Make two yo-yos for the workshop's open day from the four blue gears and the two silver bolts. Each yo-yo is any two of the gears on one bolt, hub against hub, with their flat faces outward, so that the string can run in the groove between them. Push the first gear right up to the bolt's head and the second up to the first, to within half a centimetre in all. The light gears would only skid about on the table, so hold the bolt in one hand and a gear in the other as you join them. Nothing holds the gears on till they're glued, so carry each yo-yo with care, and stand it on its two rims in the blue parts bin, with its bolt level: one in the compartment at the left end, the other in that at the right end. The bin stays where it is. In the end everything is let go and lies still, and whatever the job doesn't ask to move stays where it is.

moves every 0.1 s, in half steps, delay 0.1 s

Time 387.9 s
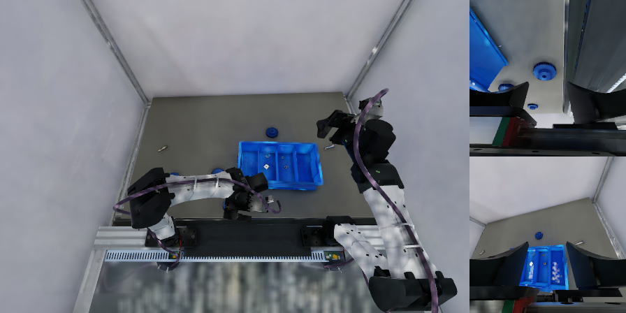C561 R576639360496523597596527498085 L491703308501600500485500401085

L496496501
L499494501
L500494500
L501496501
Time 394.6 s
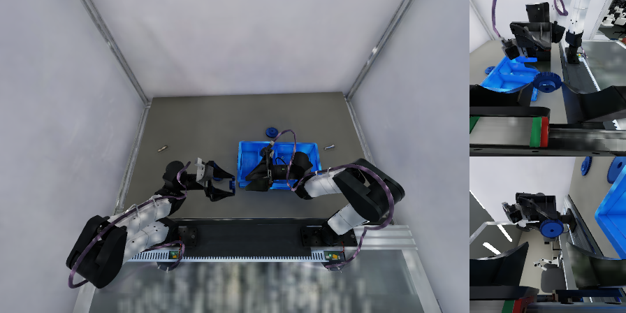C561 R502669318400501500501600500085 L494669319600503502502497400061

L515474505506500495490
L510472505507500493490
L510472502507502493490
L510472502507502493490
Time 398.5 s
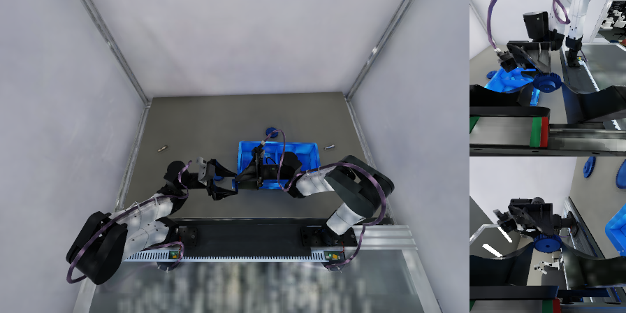C561 R493669318400502500502600499061 L496666320600500502502499400061

R500498500500500500460
hold
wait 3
L500500500500500500524
L500500500500500500524
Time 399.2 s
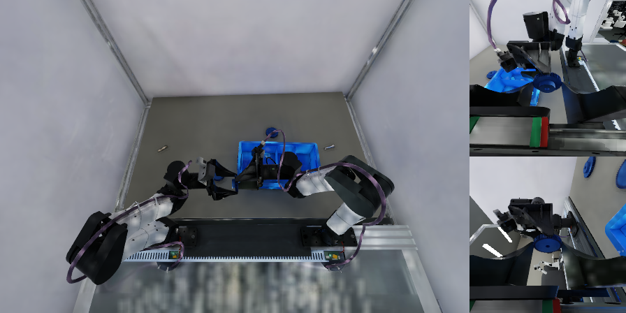C561 R493669318400502500502600499061 L496666320600500502502499400061

L500500500500500500522
hold
hold
hold
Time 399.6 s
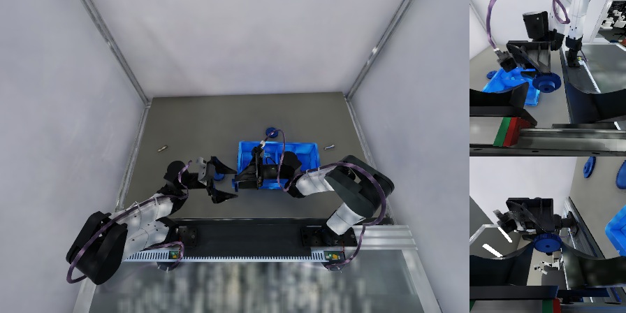C561 R493668318400502500502600499061 L496666320600500502502499400084

hold
R511500498 L487500501
R521500499 L473500500
R535502497502498496490 L443502503499498501491
R548504493505494490490 L421508503493498504491
R544506492505494490490 L435512495491502505493
R527516485508490479490 L443522498480498511500
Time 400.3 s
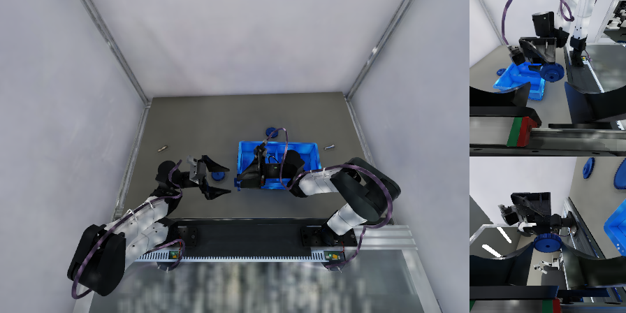C561 R496667319400503501503600501061 L488664323600499509509502400075

R509530478508484465490 L445534505468494513500
R498536477510480452490 L437536523460482515500
R491530481516478450490 L432528538458476517500
R488540473515476445490 L436528537457476518500
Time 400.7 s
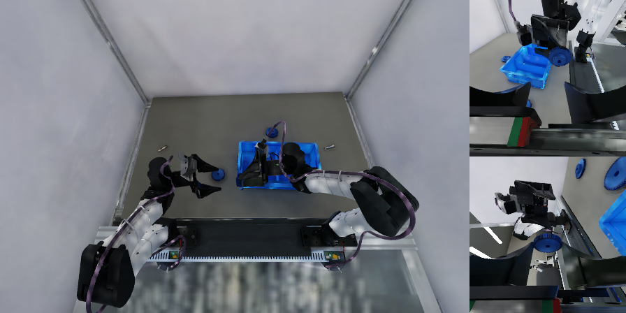C561 R496666319401515497515599508061 L478668327598506518518492402075

R491558467511478438490 L438532533454474518500
R497566467511480435490 L435536530453472517500
R501566472511480435490 L434540531451470518500
R501574475512480434490 L432536536454468518500
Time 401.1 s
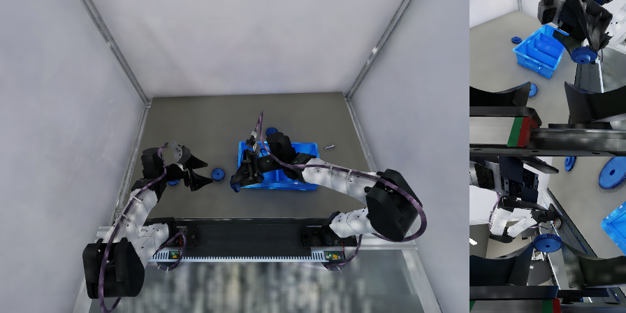C561 R492666316408537491535591521061 L468672335593520531535475410075

R502586476511482432490 L432528538457468518500
R505588476511482432490 L433528540458466520500
R507582478514482435490 L432526541458466520500
R505576482515482437490 L430524543460464518500
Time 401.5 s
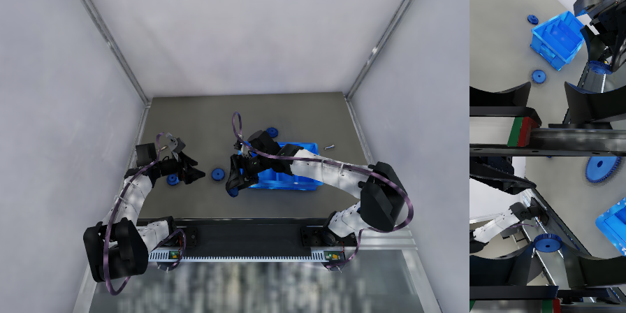C561 R488673314422562488556577532061 L457678342584536540553462424075

R505572485517480438490 L429524544460464518500
R505574485515480437490 L427522545458462517500
R508576485515482437490 L427522545457460518500
R510582485515482437490 L427520545457460518500
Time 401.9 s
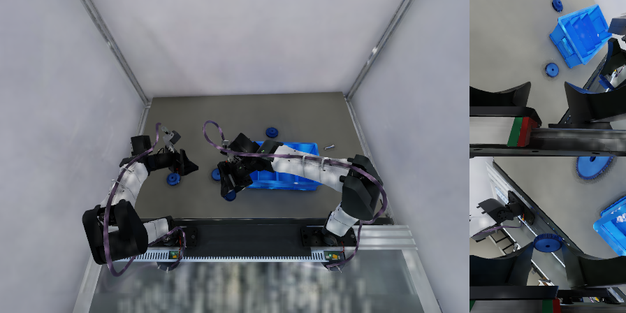C561 R485680312441580489569557544061 L447682349572552546569457442075

R513584485515482437490 L426520544457458518500
R513584488515482437490 L425522545455458517500
R513584488517482436490 L423522544455456517500
R516584488517482436490 L423522544455456517500
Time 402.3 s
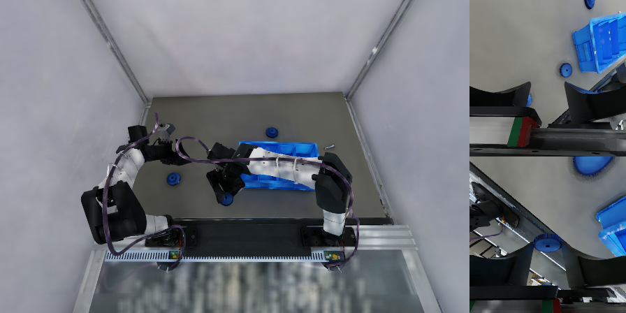C561 R481689309464593492576534555061 L436687357557567547582455464075

R519582488517482436490 L423522541458456517500
R526582490515486443490 L423520541458456517500
R531580493510488449490 L422522539457456518500
R538576497507492461490 L421522538457456518500
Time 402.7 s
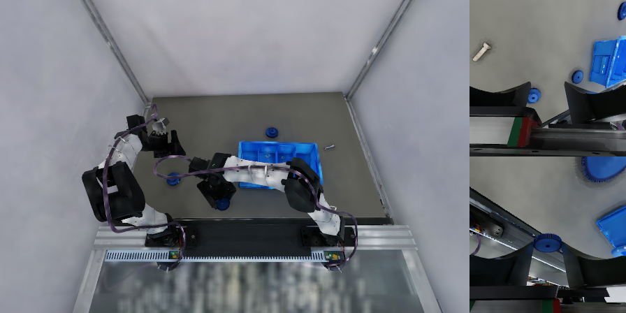C561 R478699307487599499577511563061 L425691365541580542591459488075

R535572500504496472490 L421522535457456518500
R531560501501498480490 L422522531455456517500
R527552500501498486490 L424520530454454518500
R526546498499498487490 L422522528454454518500
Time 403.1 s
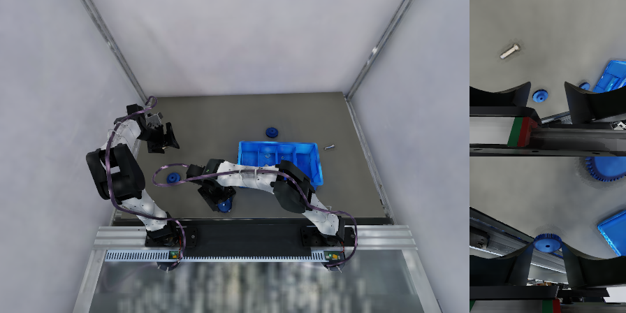C561 R479706308495600502576503565061 L414694373526591533594469512075

R526542498498498486490 L424522524454454518500
R524536497498498486490 L426522517454456518500
R524534497498498486490 L430518510457458515500
R524532497498498486490 L445514499463466513500
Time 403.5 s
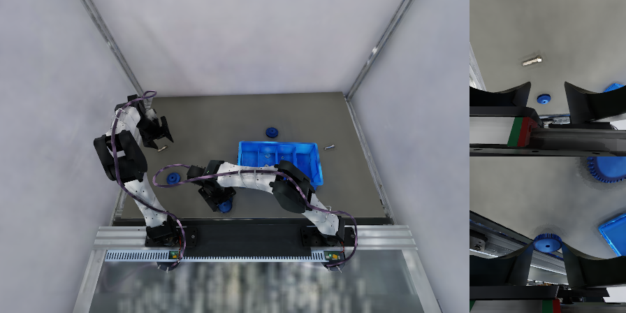C561 R480707308495600502576502565061 L403698381511597521592482534075

R524530497498498486490 L455514490466470510500
R523528495498498489490 L464512484469474507500
R520520495497498491490 L468512486473478506500
R514508498497498494490 L471512483477480505500
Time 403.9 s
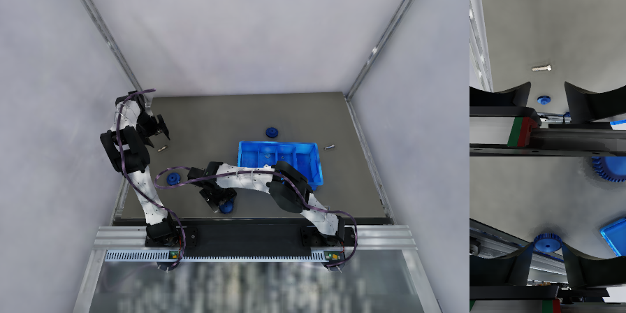C561 R481711308498600502576500565061 L398700384504599510588492547075

R514506498 L474510481479484503500
R511506498 L478504482483486502500
R513506499 L481506485487488501500
R513506496 L484510482487490501500
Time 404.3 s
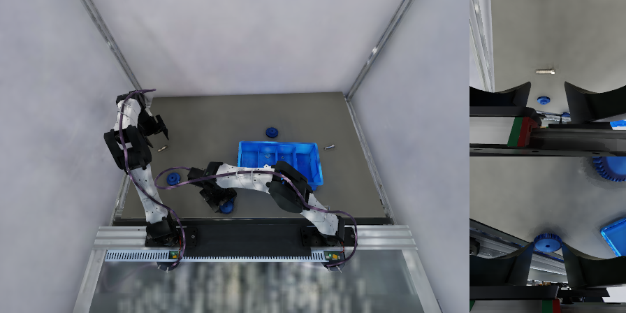C561 R481711308499600501576500565061 L395702384501600505586497552075

R513506496 L484514482487490501500
R511506498 L484514485489492500500
R511506498 L485510487490492501500
R511506498 L486504485492494500500
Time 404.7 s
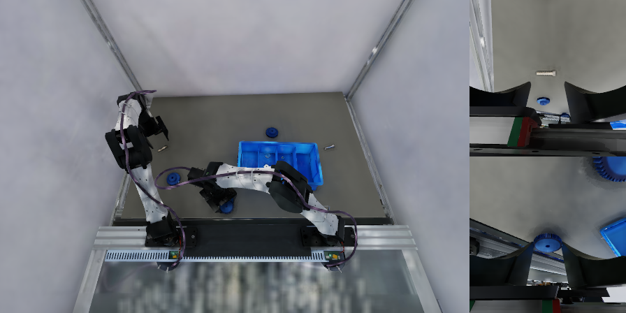C561 R481711308499600501575500566061 L395704384500600502585498553075

R511506498 L486498485493494501500
R511506498 L488498487494494500500
R510506499 L488498487494494500500
R510506499 L489498488494496500500
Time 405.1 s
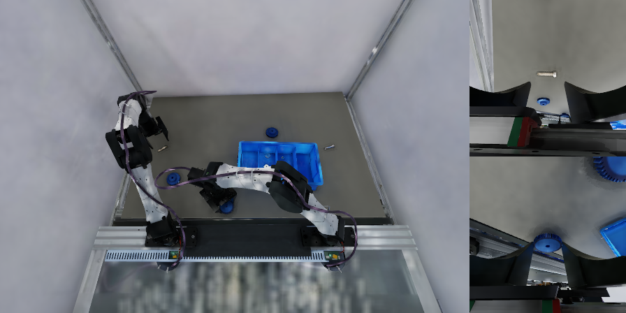C561 R481711308499600501575500566061 L394704384500600502584499554075

R510506499 L493500490
R510506499 L499502493
R510506499 L503502494
R510506499 L503502497
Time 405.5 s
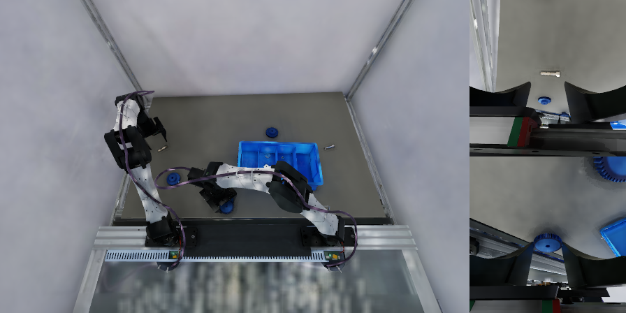C561 R481711308499600501575500566061 L393704383500600500583500556075

R510506499
R510506499
R510506499
R510506499499502496524 L509516497
R510506499499502496524 L516530494
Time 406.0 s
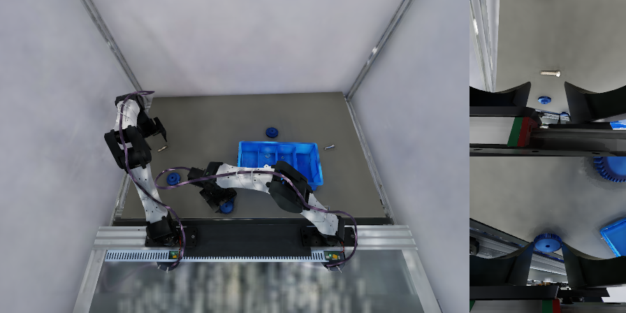C561 R481711307499600501575500566062 L393704382500600499583500556075

R510506499499502496522 L517546492
L513546499503502500500
R493476504 L505532514510502502500
R491458505 L505524520511502503500
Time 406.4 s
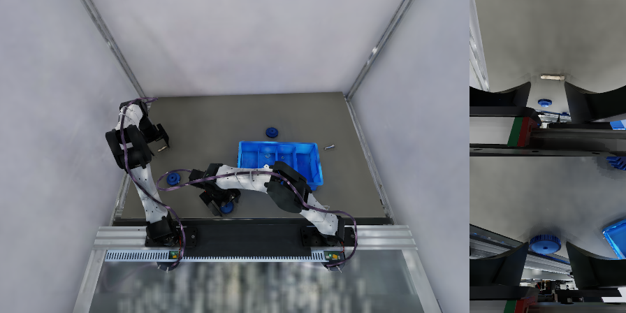C561 R483713307502600500575498566084 L394712378502600494583502556075

R493430507503510506500 L504512519510502502500
R490402512502516511500 L505504514510502502500
R490410512504516513500 L505502514507502502500
R495398515505528517500 L505504514507502502500
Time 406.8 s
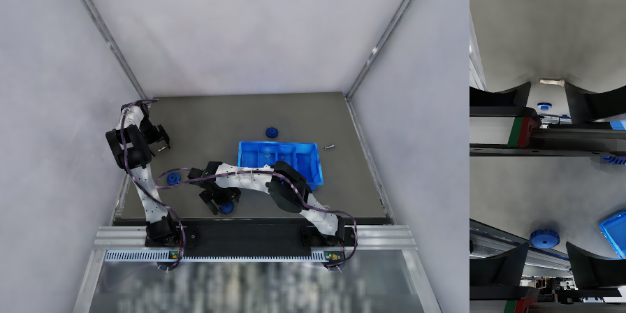C561 R484709306504600499576497565084 L394714379501600495583501556075

R495384521506542524500 L505502514507502502500
R496370528507552529500 L505502514507502502500
R500366530507560531500 L505502514507502502500
R510380532506562527500 L505502514507502502500
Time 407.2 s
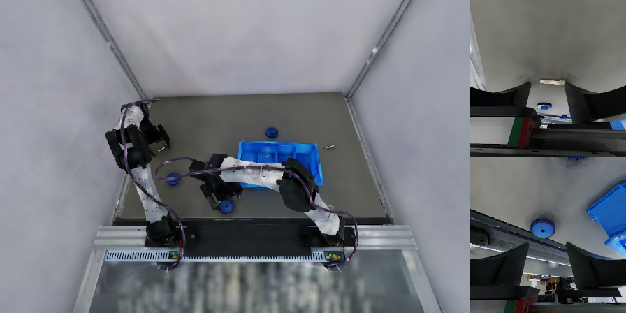C561 R484698309498600501585501553084 L394714379501600496583501556075

R517396533503562524500 L505502514507502502500
R529424549501560518500 L505502514507502502460
R540444564501558516500 L505502514507502502460
R536456559501548513500 L503502509506502503460
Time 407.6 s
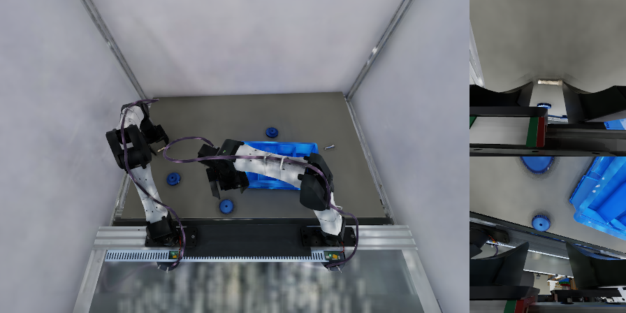C561 R488687315492600505596506528084 L395714380502600497583501556057

R536460562501544513500 L498502504504500502460
R532460563502542514500 L498502504504500502460
R533462562504540516500 L498502504504500502460
R536460568504542516500 L498502504
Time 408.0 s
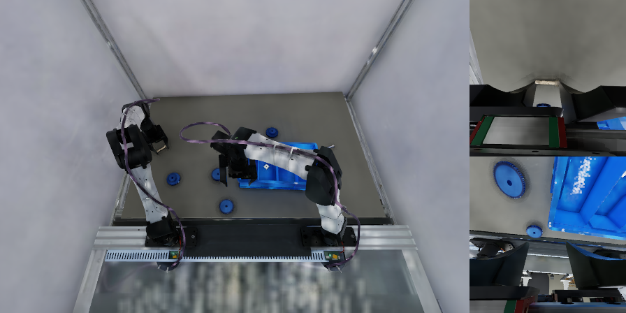C561 R496687325495600505600505507084 L395714380501600498583500556050

R537458575506544516500 L498502504
R530458570508540517500
R531460572508540517500 L498496504
R533460573508542517500 L498490504
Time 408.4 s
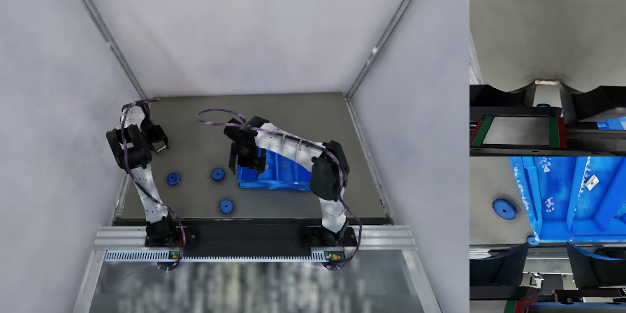C561 R504687336496600505599505488084 L395714380501600498583500556050

R530460570508540517500 L498488504
R531460575508542517500 L498482504
R531460578508542517500 L498478504
R524460573509538516500 L498474504
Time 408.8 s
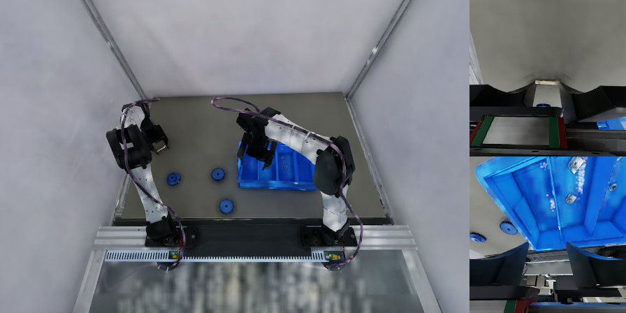C561 R512687346497600506595505469084 L395714380501600498583500556050

R525460580511540517500 L498474504501534501490
R525462583509542516500 L498474504503566500490
R525468577508540514500 L498474504503582500490
R529474582505542514500 L501482499500598500490
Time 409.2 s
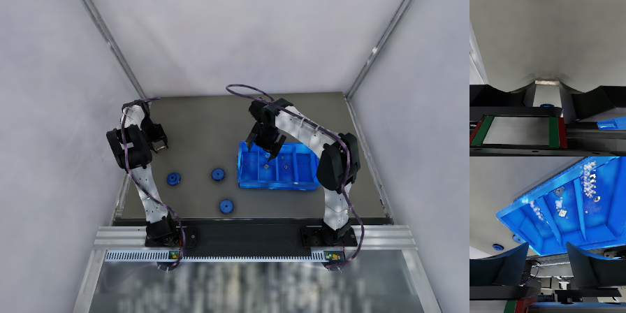C561 R519685357495599509587509452084 L394713382501600499590500544050

R532482579502542511500 L500484497500608500490
R530486573502540511500 L499484499500604500490
R532484576502540511500 L499484496500610500490
R535482576502542511500 L497484491497614500490
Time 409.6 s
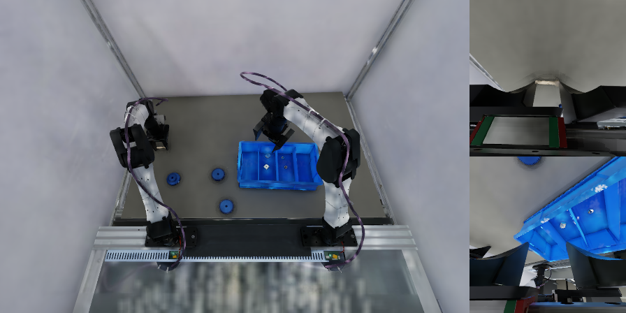C561 R526684368495599511576511436084 L395713384500600499600500500050

R531478575502540511500 L497482491500608500490
R535482576502542511500 L497474500503612500490
R538484574501544510500 L497476503504616499490
R531484566501540510500 L498474507506608497490
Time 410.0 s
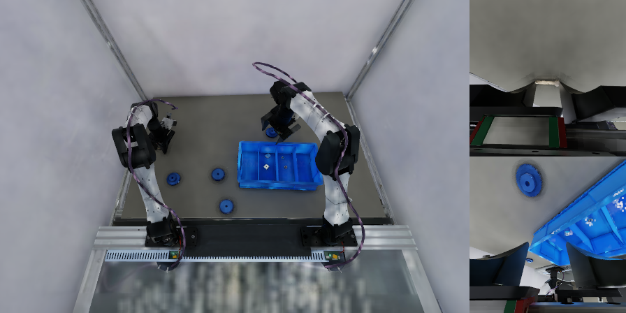C561 R533684380496599513563512423084 L396714383500600496588498453050

R530492562498544510500 L501476510506620497490
R529502555495548510500 L502476511506634497490
R521516543491554508500 L502476511504650496490
R516528535488558505500 L505476512504658496490
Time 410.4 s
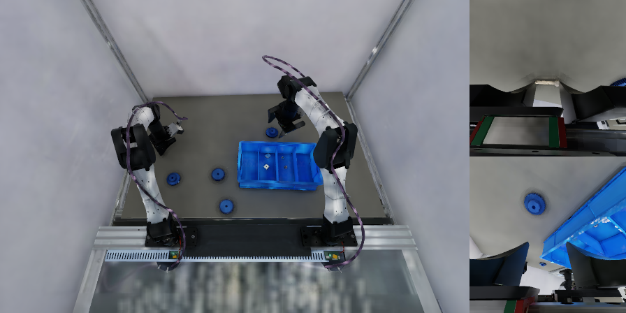C561 R539686389497599512546512412084 L397714383499600496551497414050

R510534526488560505500 L505490514506618495490
R506534527488562505500 L507504513506578495490
R506538536493558504500 L507502513504542496490
R505544544493552504500 L508502509504524496490
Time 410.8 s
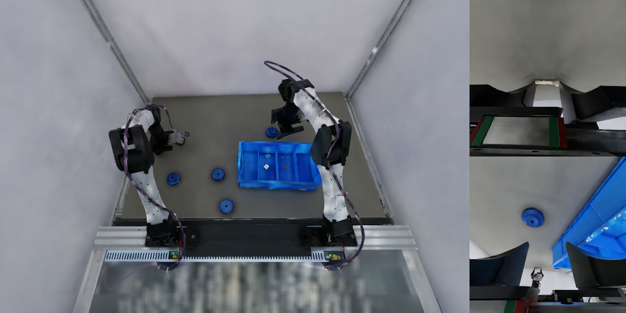C561 R541694392499600505523505403084 L398714383498600497501497400050

R501540543497540503500 L508502503503514494490
R497530538500528503500 L509502497500510494490
R496508525501518504500 L512500495500508494490
R496488523505512506500 L510500493499506493490
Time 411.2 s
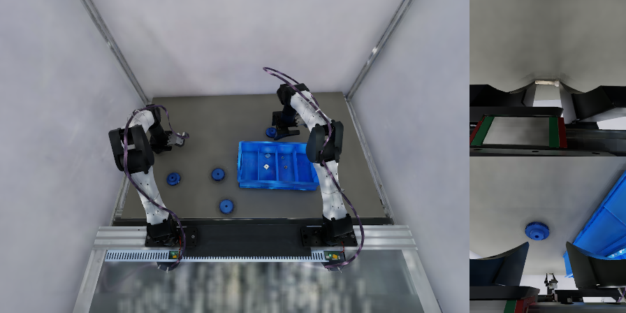C561 R542704396501600500507500400084 L398714385497600499496499400050

R498478515505510506500 L510500493497506494523
R498478510504508504500 L510500493497504494523
R498478510504508504500 L509500495497502494522
R498478510504506504500 L507502490
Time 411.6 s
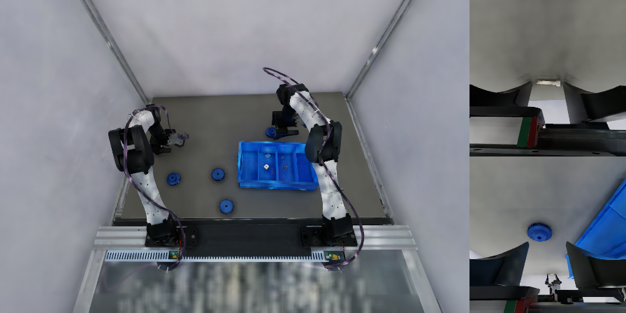C561 R541704398500600501505501400084 L398714386498600501492500400070

R500482508504506504500 L506502489
R500488506 L506502489
R499494501 L505502490
R499494501 L506486492
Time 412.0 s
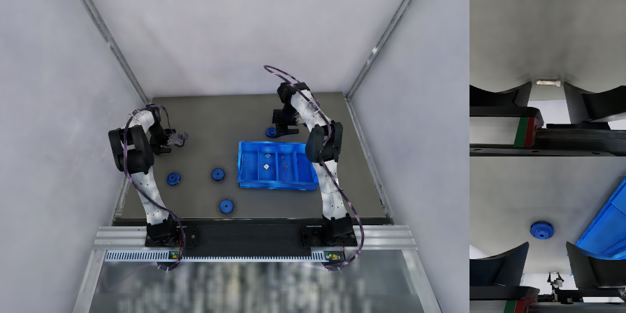C561 R542702399499600502502502400084 L399714386498600501492500400071

R497494500 L506472492
R497494500 L505456493
R499494501 L499442501
R499494501 L494444508504452504500
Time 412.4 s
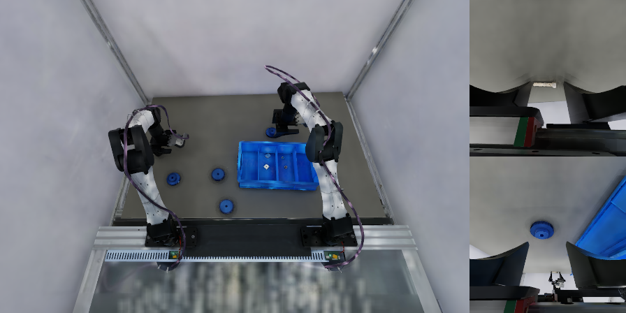C561 R541702399499600502502502400084 L400714383501600496492496400071

R499494501 L490448515507408507500
R499496501 L489458518508368509500
R500496500 L492476512504348507500
R500496500 L494498503498336504500
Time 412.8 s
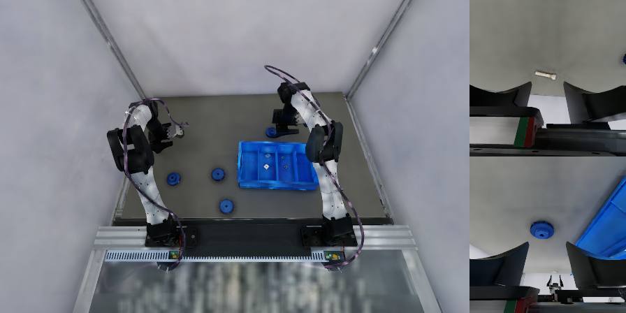C561 R541702399499600502502502400084 L399706385502600500528499404071

R500496500 L494508497496332504500
R500496500 L496504498496328504500
R500496500 L491498503500326506500
R500496500 L487494504508370503460
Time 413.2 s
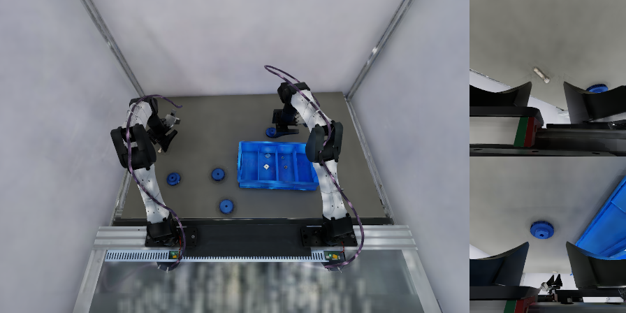C561 R541702399499600502502502400084 L398708384503600498585497448071

R500496500 L484496504515416502460
L486496505531454501472
L485484514547474503500
L478466532565484505500
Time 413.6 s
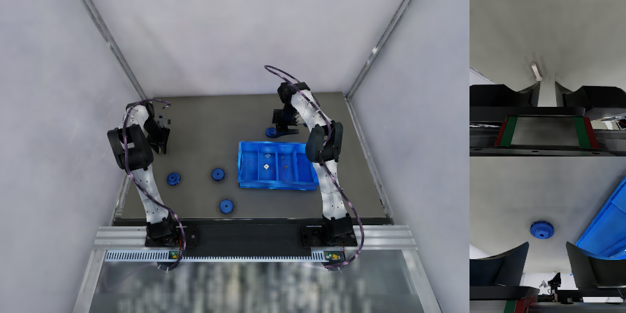C561 R541702399499600502502502400084 L398711376506600497599494487032

L468464551575488507500
L465468560578490507500
R500496500 L464470561578492507500
L465468562578494507500
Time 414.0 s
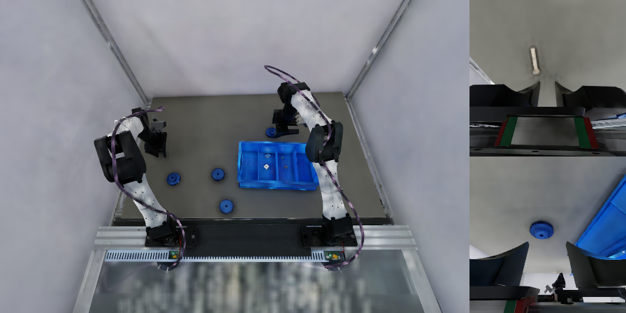C561 R541702398499600502502502400084 L399710372508598520599494491032

L464464564579494509500
L462458565579496509500
L462452565582496509500
L462454568572496510500
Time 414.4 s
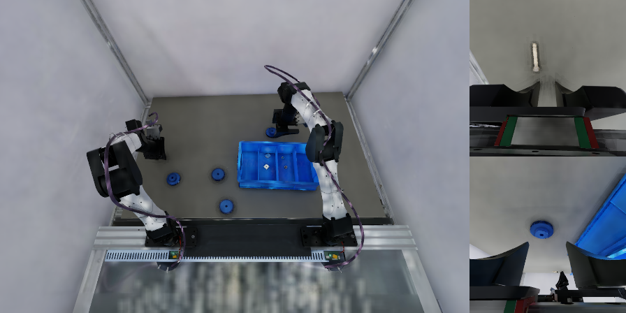C561 R541702399499600502502502400084 L398711371510590543599493492032

L463458567565496511500
L465460568552498512500
L468460560541496511500
L470460553529496511500
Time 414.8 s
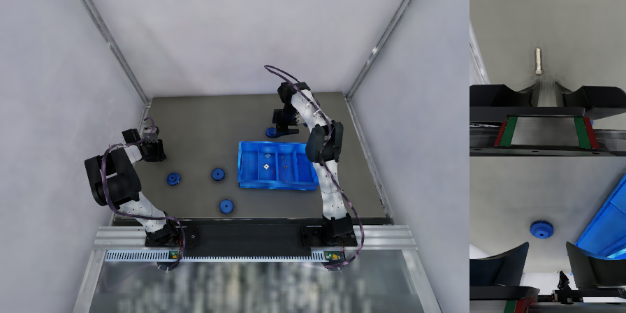C561 R541702399499600502502502400084 L397711373510579560599494491032

L470462547525494509500
L470464541522494509500
L473466539519494509500
L473470533517494509500
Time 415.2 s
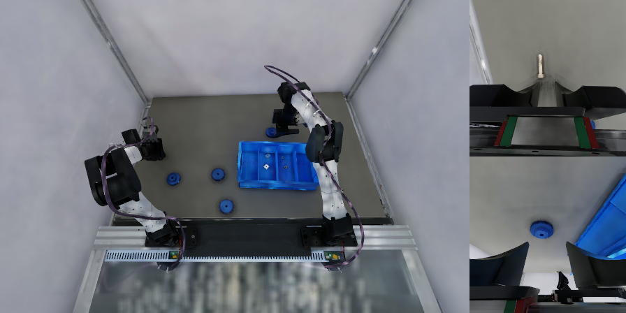C561 R541702399499600502502502400084 L397710376509576564599496490032

L481474526514496506500
L484478521510496505500
L487482515507496505500
L493486510
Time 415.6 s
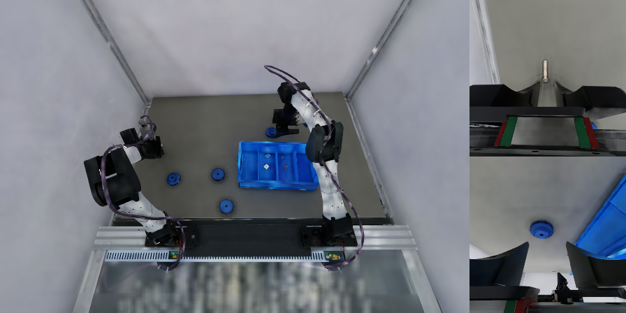C561 R541702399499600502502502400084 L395708378507573568600498492032

L493488507
L494492505
L496496504
hold
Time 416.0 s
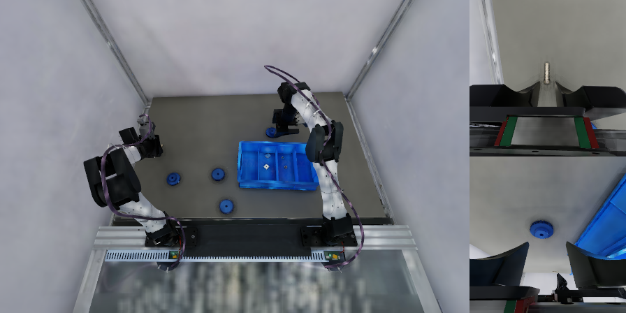C561 R541702399499600502502502400084 L394706379506571570600499492032

hold
L501504499
L503504497
L503504497
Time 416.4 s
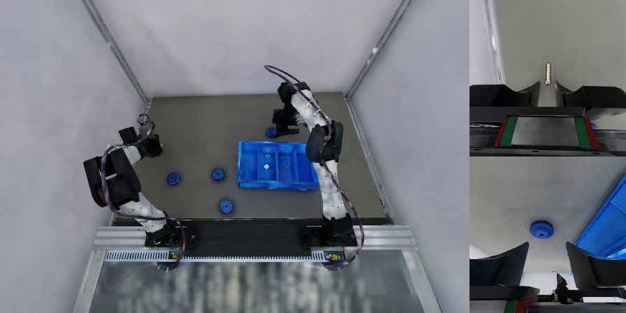C561 R541702399499600502502502400084 L393706379505571570600500493032

L503504497
L503504497
L503504497
L503504497
L500502497
L500502497
L501502499
L503510497
L503514497
L500516497
L501516499
L500516497
L502516496
L502516496
L503518494
L503518494
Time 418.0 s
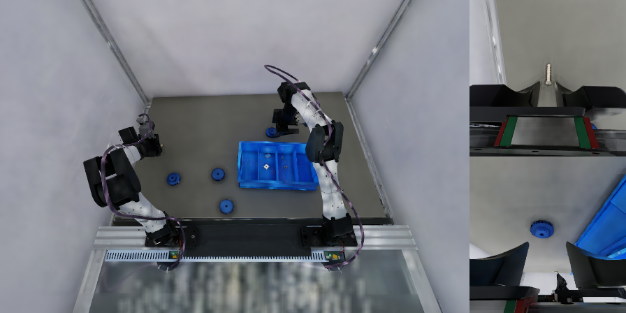C561 R541702399499600502502502400084 L393705380504571571600501493032

L503518494
L505518493
L505512493
L503506494
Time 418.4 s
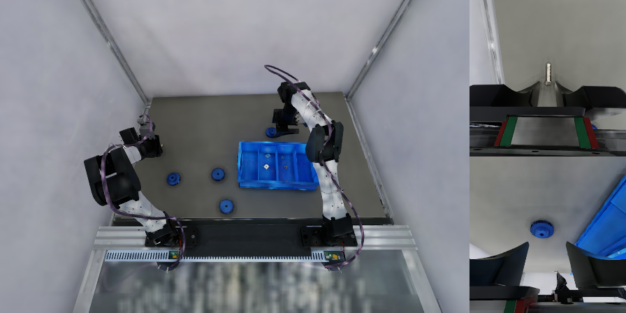C561 R541702399499600502502502400084 L393707380505571570600500493032

hold
hold
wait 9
R497516508 L500504500
R495530515 L500512500500502500500
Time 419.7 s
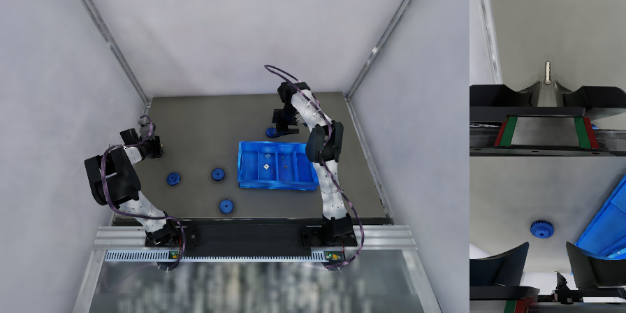C561 R541702399498600502502502400084 L393708379505572570600500493032

R495550518 L500518500
R495580513493500498500 L500524500
R498598504489500497500 L501524499
R499598501489500497500 L501516499
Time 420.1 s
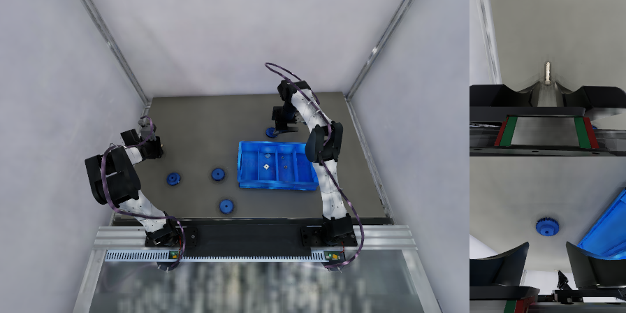C561 R541702402498600506502506400084 L394709379505572570600500493032

R500574500493500498500 L500508500
R502558496493500498500 L500506503
R502552493493500498500 L500506500
R502544493493500498500 L500506500
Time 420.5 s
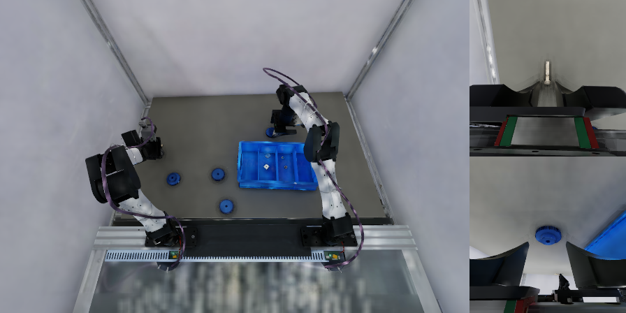C561 R540707403498600505502505400084 L394710379505572570600500493032

R502542490492500497500 L501506499
R502540490492500497500 L501506499
R503538489492500497500 L501504499
R505536490492500497500 L501504499
